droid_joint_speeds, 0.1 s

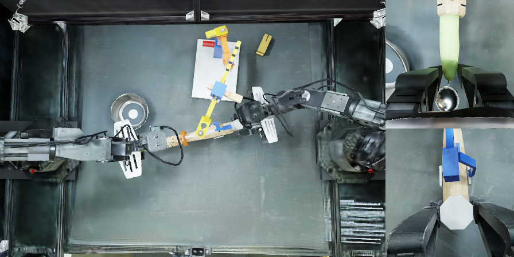R joints -29 -7 50 75 34 -102, 68 -109 100, -23 70 -68, 97 24 -7, 28. L joints 0 -7 42 1 45 -15, 4 170 67, 1 -17 -99, -97 -24 3, 17. Camera 1 -7 855, 8 2 -100, 0 -100 -2

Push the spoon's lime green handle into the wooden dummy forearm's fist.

[0.00, 0.00, 0.00, 0.00, 0.00, 0.00, 1.00, 0.02, 0.06, -0.06, 0.00, 0.00, 0.02, 1.00]
